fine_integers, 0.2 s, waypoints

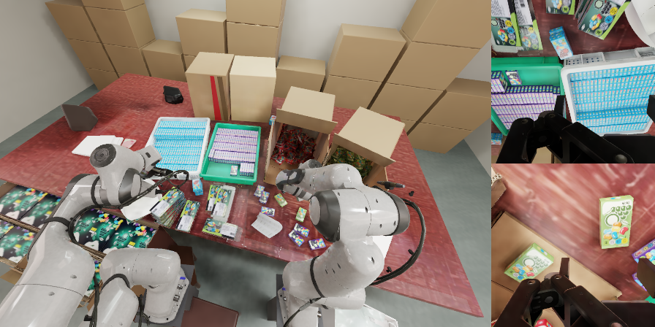R 508 -275 113, 22 13 -97, -44 90 2, 75. L 353 360 394, 47 2 -88, 2 100 3, 88. Camera -114 -45 1078, 64 4 -77, 9 -100 2
50785,-27477,11278,-6545,28197,1152,7451,35266,35969,39444,379,26480,339,8842

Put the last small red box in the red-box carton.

47957,-29934,11989,-7799,27877,874,7387,35265,35967,39445,379,26481,339,8847
